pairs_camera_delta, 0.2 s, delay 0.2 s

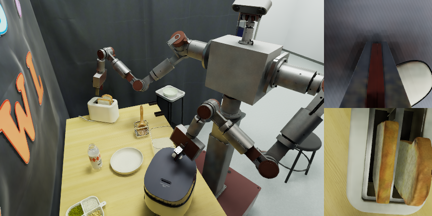R -476 -129 1484, -23 79 57, 11 -56 82, 75. L 73 247 958, -35 78 52, -65 -60 46, 0. Base. Camera 1010, 0 -83 -56

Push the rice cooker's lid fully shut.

R: position x=+0 y=+0 z=+0 rotation rx=+0.0 ry=+0.1 rz=+0.1 grip=+1 | L: position x=+9 y=+12 z=+41 rotation rx=+0.3 ry=+0.6 rz=-0.3 | base forward=+0 left=+0 turn_left=+0.0
